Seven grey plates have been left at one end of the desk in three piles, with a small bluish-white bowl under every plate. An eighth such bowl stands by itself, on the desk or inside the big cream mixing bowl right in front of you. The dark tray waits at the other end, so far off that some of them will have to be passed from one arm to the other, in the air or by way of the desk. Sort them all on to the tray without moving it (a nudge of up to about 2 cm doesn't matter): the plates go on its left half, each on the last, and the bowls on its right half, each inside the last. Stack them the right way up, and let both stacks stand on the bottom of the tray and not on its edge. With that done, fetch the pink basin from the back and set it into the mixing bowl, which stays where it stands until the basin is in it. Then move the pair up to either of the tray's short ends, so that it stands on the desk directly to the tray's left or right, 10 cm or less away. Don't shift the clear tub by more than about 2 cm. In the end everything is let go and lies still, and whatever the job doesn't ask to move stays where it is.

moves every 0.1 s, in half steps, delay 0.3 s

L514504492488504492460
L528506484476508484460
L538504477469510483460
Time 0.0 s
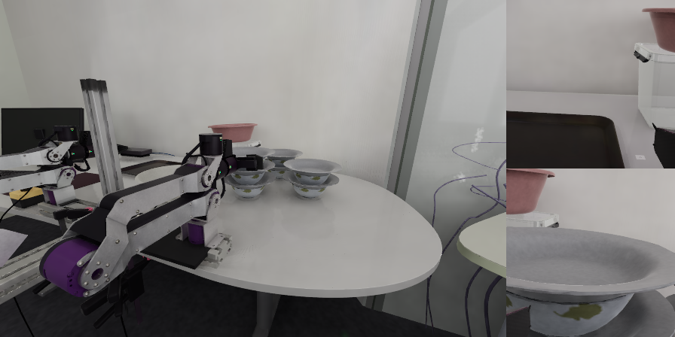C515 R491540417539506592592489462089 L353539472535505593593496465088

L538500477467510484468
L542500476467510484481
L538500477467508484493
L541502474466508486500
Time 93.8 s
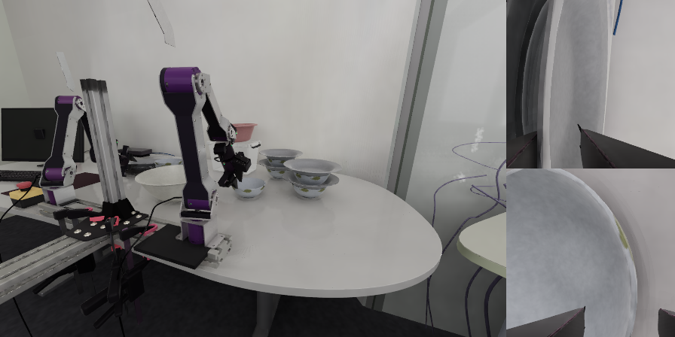C515 R486571437521587545461550423036 L332572533511535593504406535017

R506514498497500499470
R506506498498500501477
R506504498498500501491
R504498500
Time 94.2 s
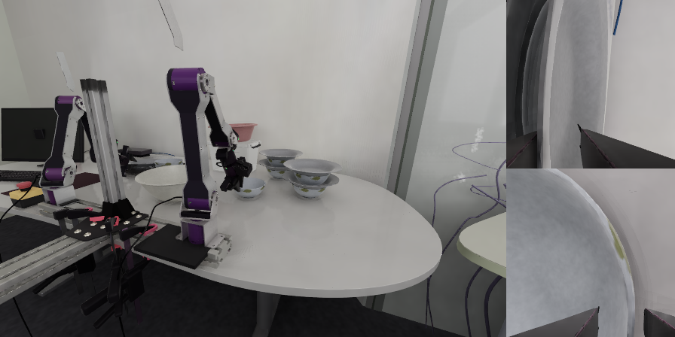C515 R487576438521588543461548422016 L332572533511535593504406535017

R504498500
R504498500
R504486500
R504476498
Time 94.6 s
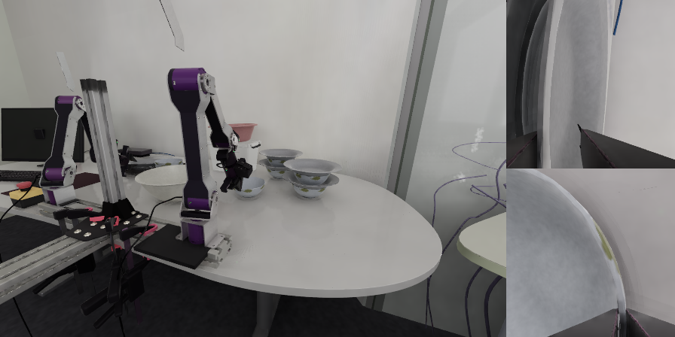C515 R487577438521588543461547421004 L332572533511535593504406535017

R503456501
R503438507506500498496
R504426516510500498496
R502426514508500499496
R503450512507500497496
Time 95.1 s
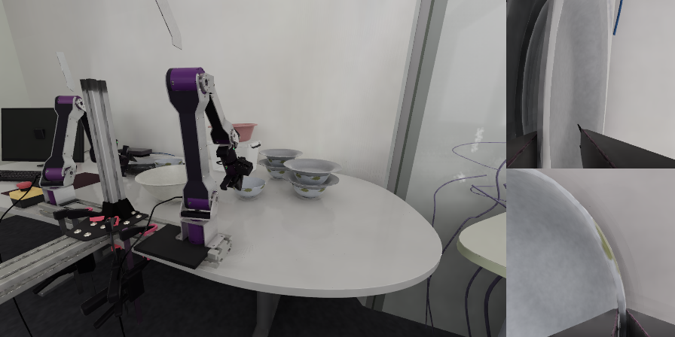C515 R487574436520590539460544419004 L332572533511535593504406535017

R502472510507500497496
R499488507
R500490506
R500490506
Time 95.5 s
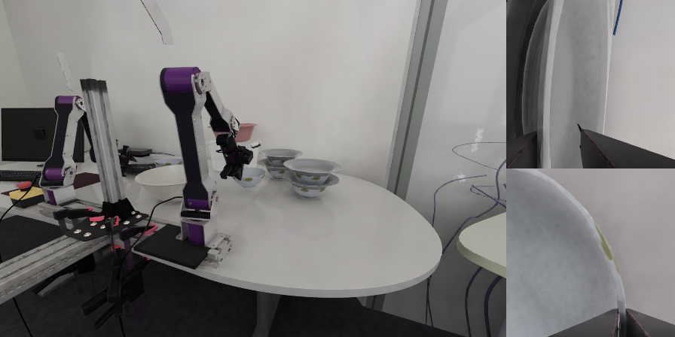C515 R487565437521589541461546420004 L332572533511535593504406535017

R500490506
R500492506
R500494504
R500496504
R501496502
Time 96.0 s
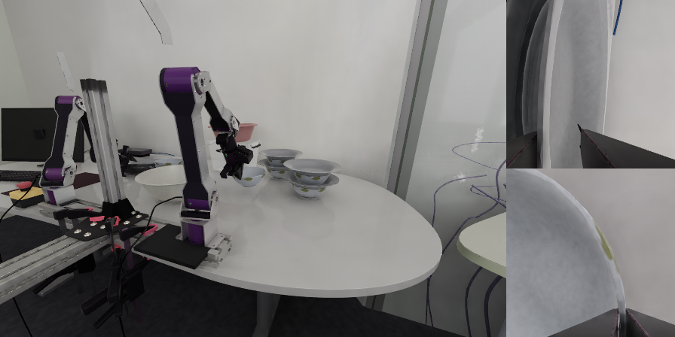C515 R487564437521589541461546421004 L332572533511535593504406535017

hold
hold
hold
hold
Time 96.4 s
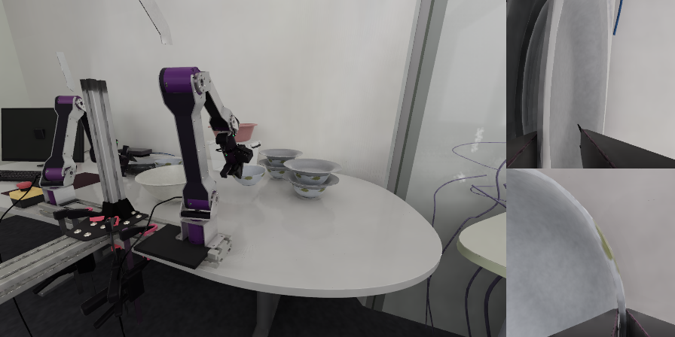C515 R487563438521588542461547421004 L332572533511535593504406535017

R492484508500486500496 L497496471
R484468513500470500496 L496492443
R477462518502462504496 L500478433497504499500
R481466517501464502496 L510464435497508499500
R480472515501464502496 L529458445494516502500
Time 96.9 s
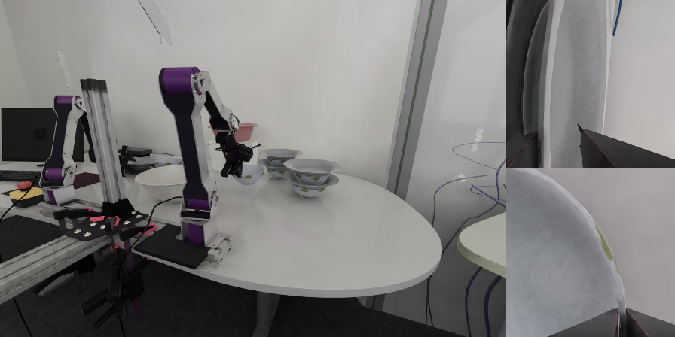C515 R486562439519588543467547418004 L331572530510535593504406535017

R478474516501464502496 L545462453493524503500
R480476515499462503496 L557462461492528501500
R480478515499462503496 L565462464492532501500
R481480517499464503496 L568464465491534504518
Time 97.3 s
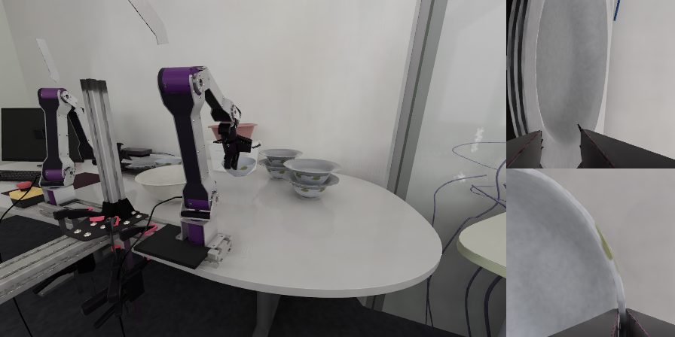C515 R482555443506587548491549413004 L334566519517538591507407537017

R478482516497464503496 L567462469491532504518
R478482516497462503496 L569460473493532503510
R478482516497462503496 L569460473493534503500
R478484516497464503496 L569464473492534506500
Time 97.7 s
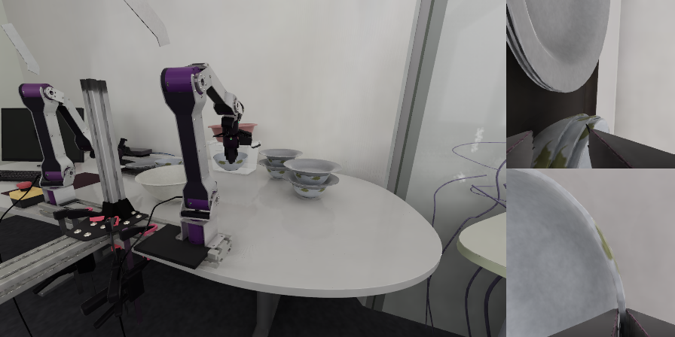C515 R477550446493587549515549414004 L345561512534545583517411542029

R477486516497462503496 L569464473492534506500
R474486515497462503496 L573464472493536505500
R474488515495462504496 L571466472493534505500
R471490514495462504496 L571468472492534506500
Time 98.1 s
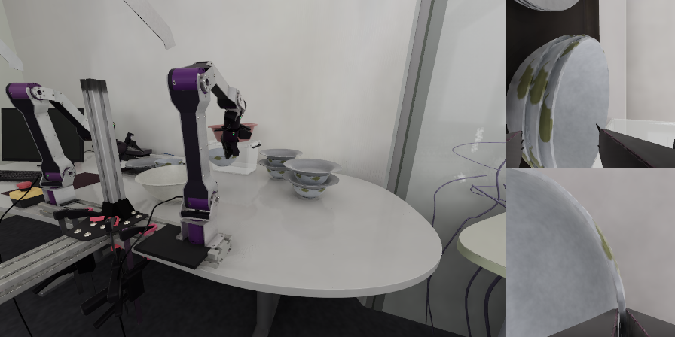C515 R473546449480587545538549422004 L357555507549551571529414542035

R469494513494462502496 L572468470492536506500
R466496512494460502496 L572466470492536508500
R464494513493460503496 L569468469492536508500
R475498508493478505496 L568472467490536508500
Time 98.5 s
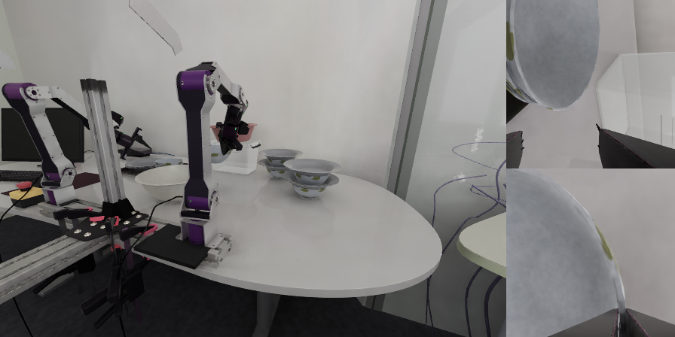C515 R469543452470588537558548434004 L370549501561557556542418538035

R486502504495492504496 L568474467491536510500
R492504497495498504496 L570474466493536509500
R493504494495498504496 L570474466493536509500
R493504494 L570474464494536511500
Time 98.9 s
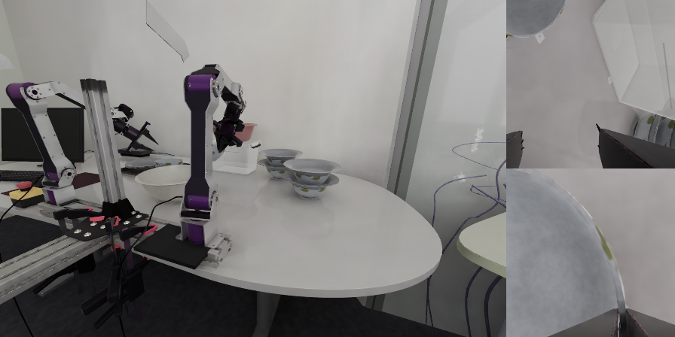C515 R465541455464589529571547447004 L382543496568563538555422530035

R493504494 L570474464494538511500
R494504496 L570474464494538511500
R495502498 L568476467494536511500
L570478466496536510500
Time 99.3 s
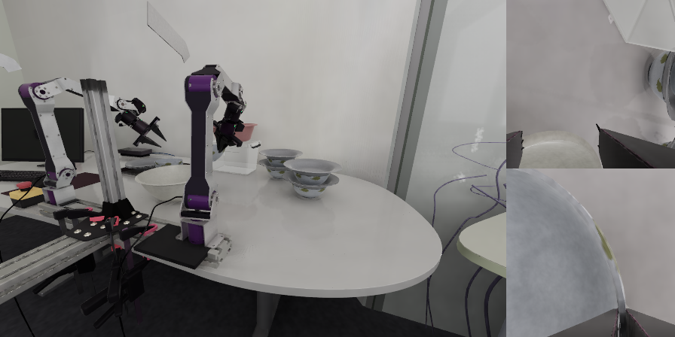C515 R465541455463589528571546446004 L395538490570569520566427517035

L570478464497536512500
L567478463497536512500
L568480465497536512500
L543490480498522510500
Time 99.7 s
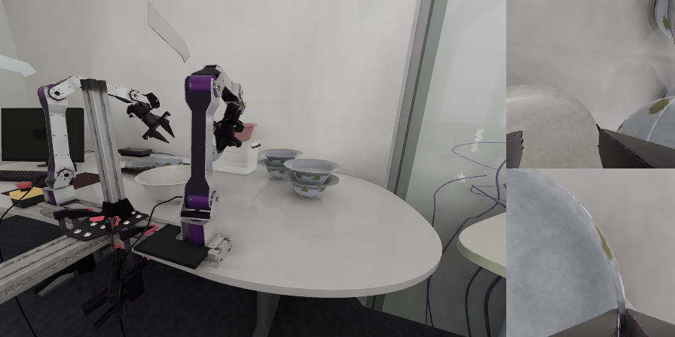C515 R464541454462588527570547446004 L407532484567574503574433501035

L540494481499518509500
L538494477499522509500
L544492475499524507500
L528498484498514505500
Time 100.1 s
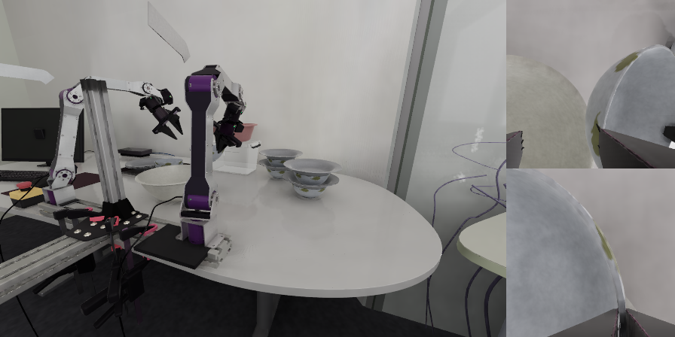C515 R464542454462588527570547446004 L417528479562578490577438487035

L522504486498510505500
L520504485498510505500
L521504483500510504500
L517504484500510504500
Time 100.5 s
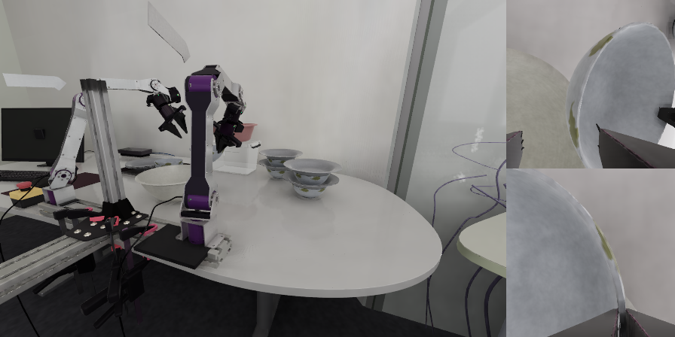C515 R464542454462588527570547446004 L423527476558580484577440478035

L513504486498510505500
L514504487498508505500
L514504487498508505500
L513504486498508505500
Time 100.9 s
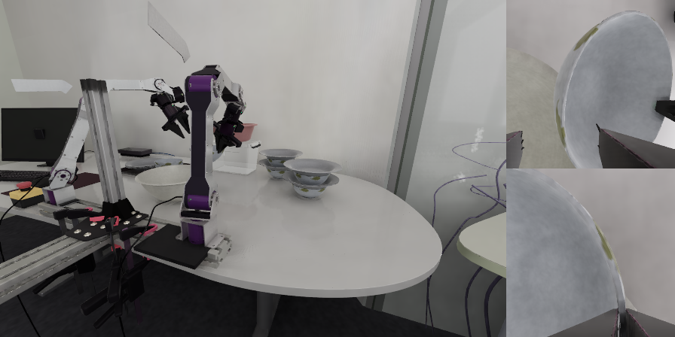C515 R464542454462588527570547446004 L426527475556581482577442473035

L509504490499504503500
L503504492
L500504494
L500504494
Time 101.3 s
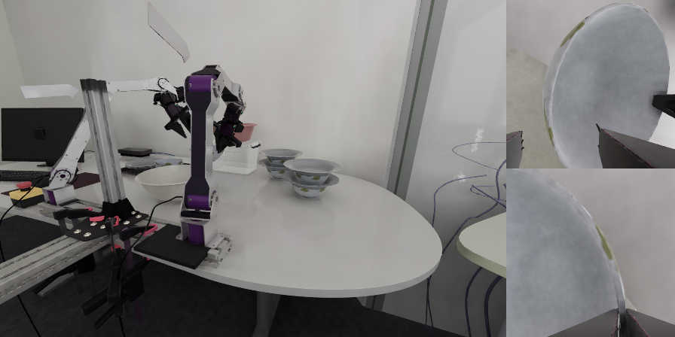C515 R464542454462588527570547446004 L429526473553582480577443470035

L500504494
L500502494
L500502496
hold
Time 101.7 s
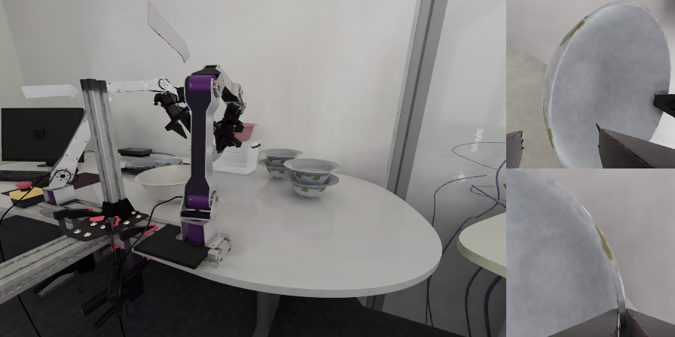C515 R464542454462588527570547446004 L429527473553582479577443470035

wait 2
L506522493501502508500
L515544489504500516500
L515536489503502512500
L517536489
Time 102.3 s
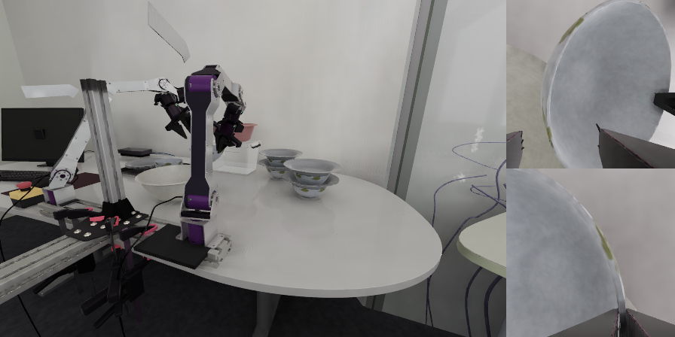C515 R464542454462588527570547446004 L429527473552583480577444469035

L515536494501500502500
L512536493
L508520492501500502500
L507514497
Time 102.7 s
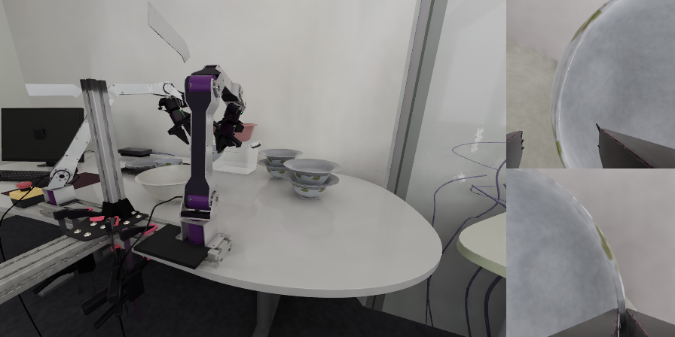C515 R464542454462588527570547446004 L432535471546587481580450467035

L510512498
L509516496
L507516497
L507514497
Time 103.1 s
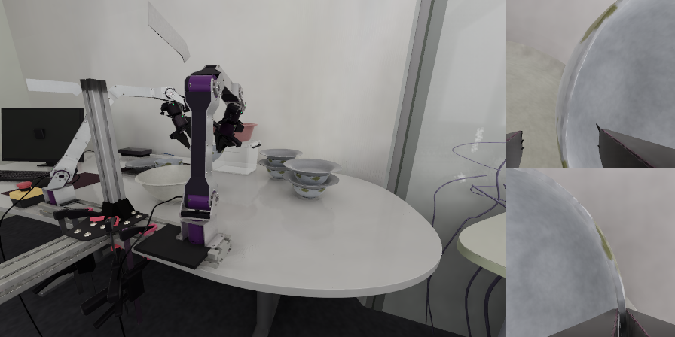C515 R464542454462588527570547446004 L434539470545587481581451467035

L508512499
L507514497
L506510500
L502506499499500503465
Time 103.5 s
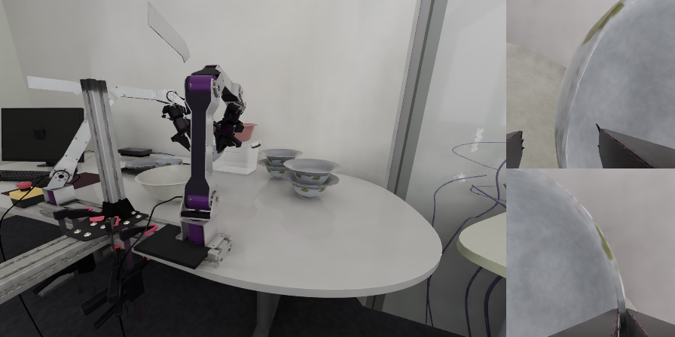C515 R464542454462588527570547446004 L435542469545587481581451467035

L501502502500500500465
L501500502500498500479
L502498499499500498495
hold
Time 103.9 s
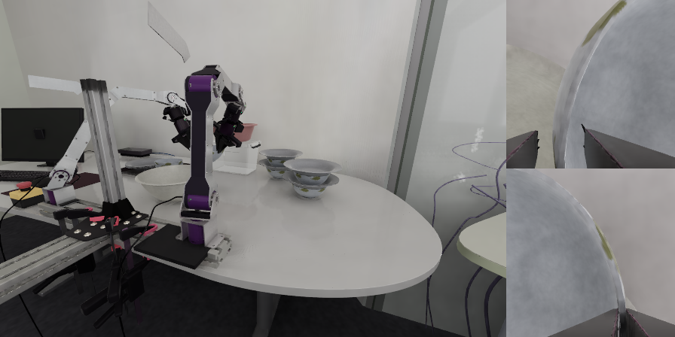C515 R464542454462588527570547446004 L436543469545587482581452467013

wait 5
R503500501500500500526
R501500502500500500526
R502502499500500500518
R501504497 L501494502
L501494502
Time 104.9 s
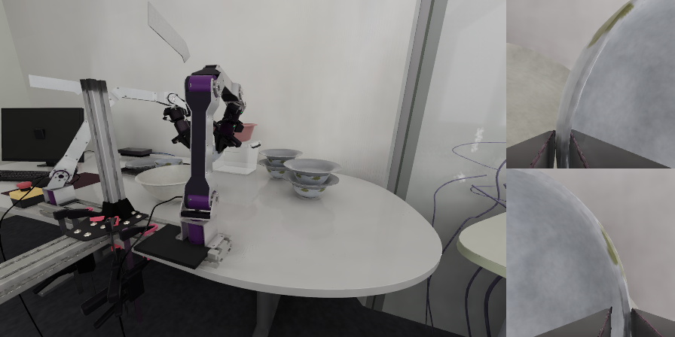C515 R464541454462588527570547447018 L436544469544588481581452468005

L501494502
L500494500
L500496500
hold
R514476492
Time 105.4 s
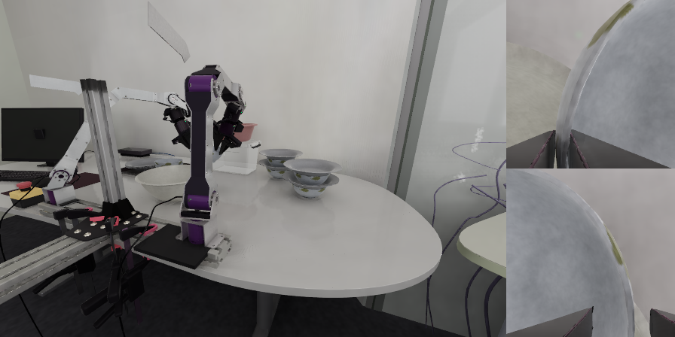C515 R464541454461588527570547447028 L436545469544588480581452468005

R523450484
R531438491503512503500 L477502516500484500496
R534442503509522505500 L456500534498470496496
R534464514509530507500 L440492543498462494496
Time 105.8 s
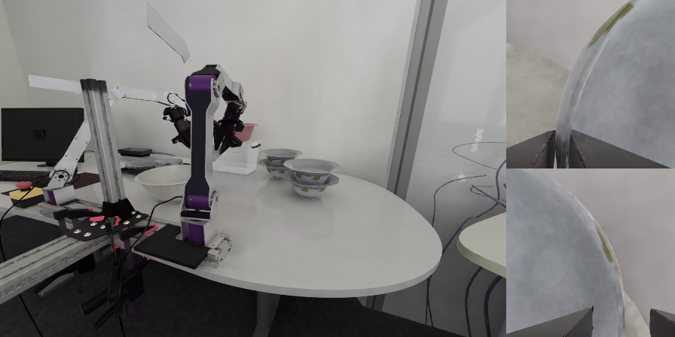C515 R465539453461588526571547447028 L436544469545587481581451467005

R530480520508534510500 L437482546499460492496
R526490526511536511511 L437482542500462494496
R524496527511536511511 L437484542501462493496
R523498525512536508506 L436492544502462495496
